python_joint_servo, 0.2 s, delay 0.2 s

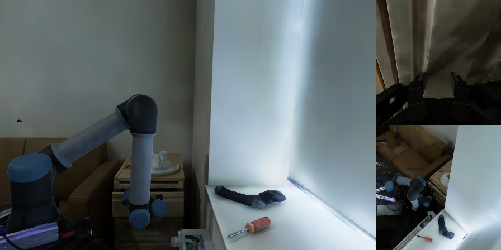R joints -215 -31 124 -152 -24 -34, 514 79 77, 35 87 -35, -13 -32 -94, 39. Camera -278 -852 670, 79 61 -13, 61 -79 2
arm.servo_j([-3.751, -0.535, 2.168, -2.659, -0.415, -0.587])
arm.gripper.move(0.039)

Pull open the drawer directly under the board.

arm.servo_j([-3.816, -0.568, 2.206, -2.570, -0.472, -0.694])
